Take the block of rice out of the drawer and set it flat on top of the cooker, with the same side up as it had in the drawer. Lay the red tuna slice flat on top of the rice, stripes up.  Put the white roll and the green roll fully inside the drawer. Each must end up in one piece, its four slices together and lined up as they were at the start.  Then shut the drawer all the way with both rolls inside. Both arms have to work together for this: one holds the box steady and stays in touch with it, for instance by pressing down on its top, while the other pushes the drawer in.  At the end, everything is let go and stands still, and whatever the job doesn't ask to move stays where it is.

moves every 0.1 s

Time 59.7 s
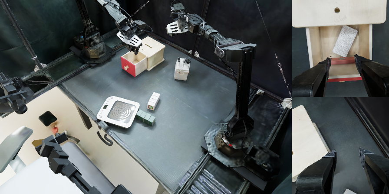C551 R538650496477574564594500534031 L483663469523594524573500432034

L521503486498500503518
L531513479496500505510
L536521476494500506500
L525532483495500505500
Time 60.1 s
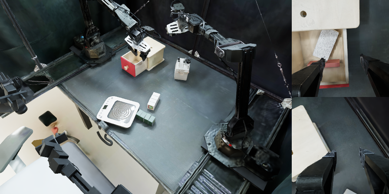C551 R538650496477574564594500534031 L493668462518596520572501431048

L510538492497500503500
L503538496
L500538499
L500532501
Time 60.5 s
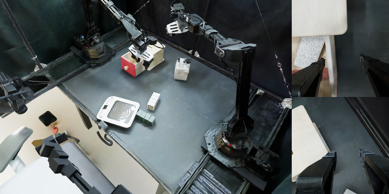C551 R538650496477574564594500534031 L496681459517597518572500430048

L500526501499499500500
L499520502
L499516502
L500510505502500498500
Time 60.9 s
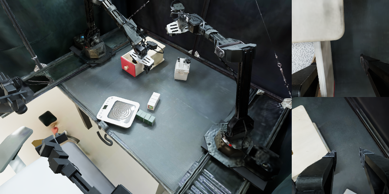C551 R538650496477574564594500534031 L497687458518597517572499431048

L501506507505500496500
L501503508507500495500
L500502508508501494500
L501502510508501494500
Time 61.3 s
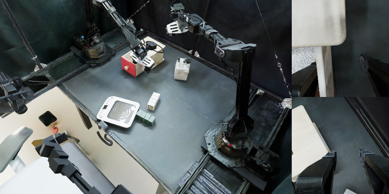C551 R538650496477574564594500534031 L499688460524594524573499431048

L502501512508501494500
L503501515507501495500
L503501517506500496500
L499501519504500498500
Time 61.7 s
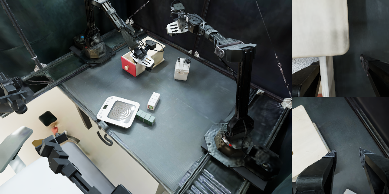C551 R538650496477574564594500534031 L501688463531590531572499431048

L496500519
L494500520
L495498520
L495498514
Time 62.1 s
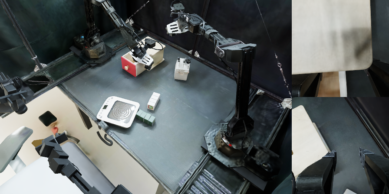C551 R538650496477574564594500534031 L500688468531590532572499431048

L496498509
L496488501
L496477497499500500500
L495459491496500500500
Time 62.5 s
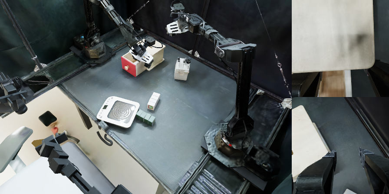C551 R538650496477574564594500534031 L500684469530590532573500431048

L494447487494501500500
L486444492493501503500
L478446497493500505500
L475465504495499505500
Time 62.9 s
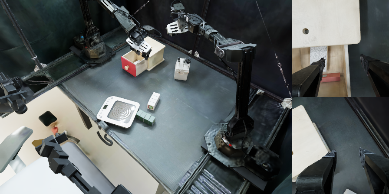C551 R538650496477574564594500534031 L495667467527593526572498431048

L475483507496500505500
L477494509497500504500
L477498511498500504500
L479499511498500504492
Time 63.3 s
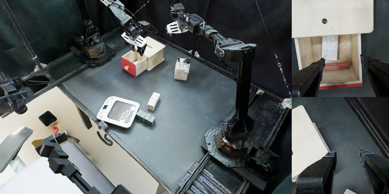C551 R538650496477574564594500534031 L488663469524594523572498431047

L481500511498500504492
L487501508499500503495
L491503506
L494503505
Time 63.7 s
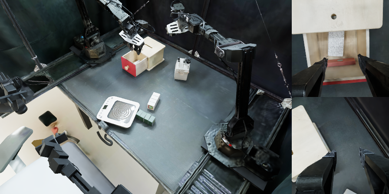C551 R538650496477574564594500534031 L485663470522595521572499431041

L495503504
L496502503
L496502503
L497502503
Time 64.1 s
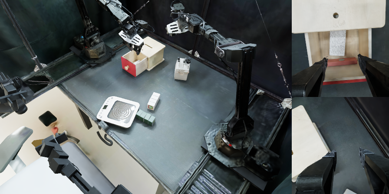C551 R538650496477574564594500534031 L484663470521595521572499431041

L499501503
hold
hold
hold
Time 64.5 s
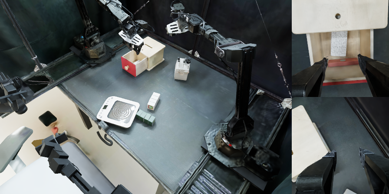C551 R538650496477574564594500534031 L484663471521595521572500431041

hold
L499509501500500501500
L499518502501499502500
L500526503502499502500
L500529504502498503500
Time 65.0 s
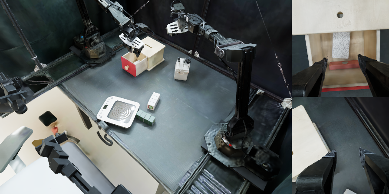C551 R538650496477574564594500534031 L484669472519596522572502431041

L501530504502498502500
L501529505502498502500
L502524503
L502518502
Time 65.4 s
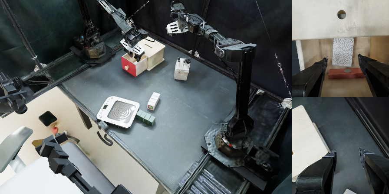C551 R538650496477574564594500534031 L484678473517596524573504432041

L502511501
L501505501
L501503501
L500502501
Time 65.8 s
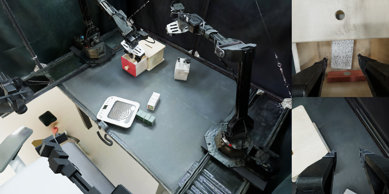C551 R538650496477574564594500534031 L485680472517596524573505432041

hold
hold
hold
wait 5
L500506501
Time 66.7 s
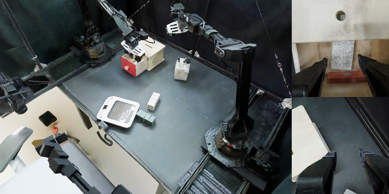C551 R538650496477574564594500534031 L485680473516595525573505432041

L499512501
L500515501499499500500
L500515500
L500513500
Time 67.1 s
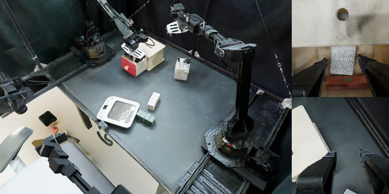C551 R538650496477574564594500534031 L485685473516596524574504433041

L500511500
L500510500
L500509500
L500506499
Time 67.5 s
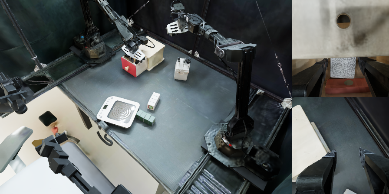C551 R538650496477574564594500534031 L485688473516596524574504433039

L500504499
L500502499
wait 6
L500501499
L499502500
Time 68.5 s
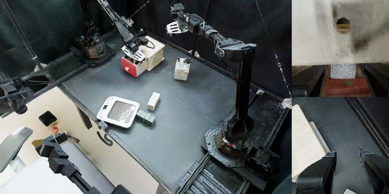C551 R538650496477574564594500534031 L485689473516596524574504433039

L499502500499500500485
L500501500499500500485
L499501500500500500487
L500500500500500500488
L500495500500500500488
L500500500
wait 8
L501494499
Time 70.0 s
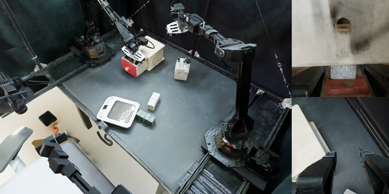C551 R538650496477574564594500534031 L485689473516596524574504433037

L502489499
L502485499
L502482498
L502479495498501498490
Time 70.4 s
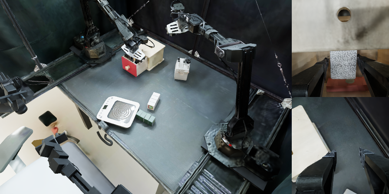C551 R538650496477574564594500534031 L484686473515596524574505433037

L501476493497501497490
L499472489496502496490
L496468484496502495490
L497466486497502496490
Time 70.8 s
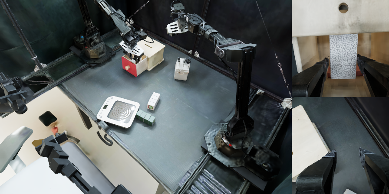C551 R538650496477574564594500534031 L483679471518596521574501432037

L500466490498501497490
L502466495
L502466496
L501469491499505499490
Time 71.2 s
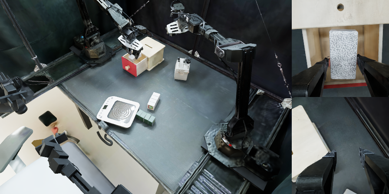C551 R538650496477574564594500534031 L483669470519596521574500432037

L500472485499509499490
L498475480499512499490
L497476479499513499490
L493488460499526499490
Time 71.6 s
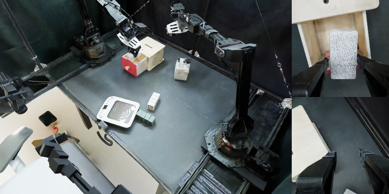C551 R538650496477574564594500534031 L481663464521596519563501422037

L489499441499539499490
L487507426499548499490
L487510422499550499490
L489509421498550499490
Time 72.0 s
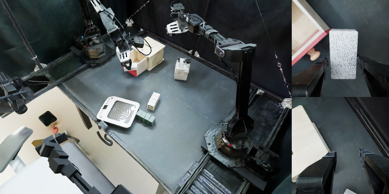C551 R538650496477574564594500534031 L476667440528596506510503401037

L488508420498550499490
L488508420498550499490
L487507419497550499490
L487507420497549500490
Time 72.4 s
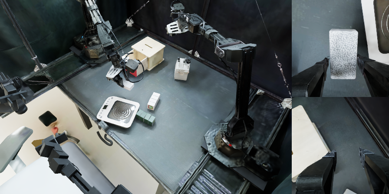C551 R538650496477574564594500534031 L471673414525596489448504414037

L487506421496547500490
L488502431496541500490
L489499440496536500490
L491495456496526500490
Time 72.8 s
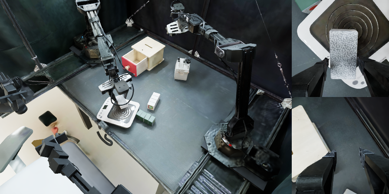C551 R538650496477574564594500534031 L467678393516596479413504450037

L492491468496518500490
L495488480496509499490
L497487488496505499490
L498486491496502499490
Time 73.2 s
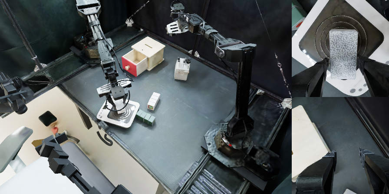C551 R538650496477574564594500534031 L465679389513596477408503460037

L499487492496502499490
L499487492497501499490
L499487493497501499490
L498488494497501499490
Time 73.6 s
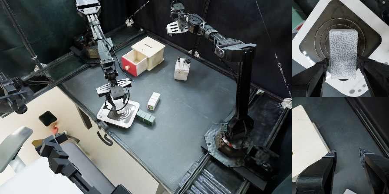C551 R538650496477574564594500534031 L465678388514596476408503461037

L498491496
L500491497
L500493498
L501496500
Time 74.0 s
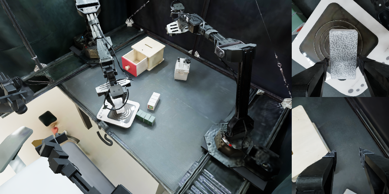C551 R538650496477574564594500534031 L465676387514596474408503461037

L501498500
hold
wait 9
L503511499502497501490
L507520496504494502490
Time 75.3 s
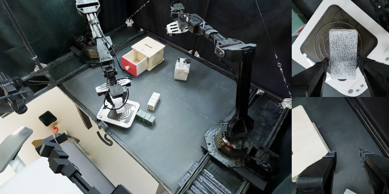C551 R538650496477574564594500534031 L465676386514596474408503460037

L505526499505494502490
L503526502505496502490
L502517503503498501490
L502511501
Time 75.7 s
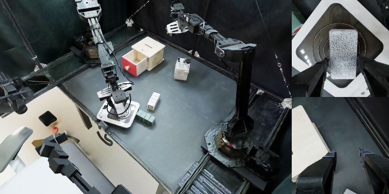C551 R538650496477574564594500534031 L466681386514596477410503457037

L502508501
L502508502
L502508502501498501519
L502508502501498501519
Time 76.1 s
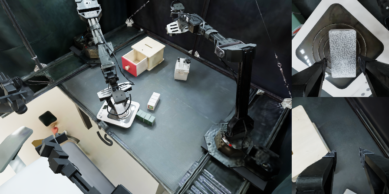C551 R538650496477574564594500534031 L466681386514596478410503457047

L502507502501499500514
L501505502
L501503502
L501502502
L500502501
L499501502
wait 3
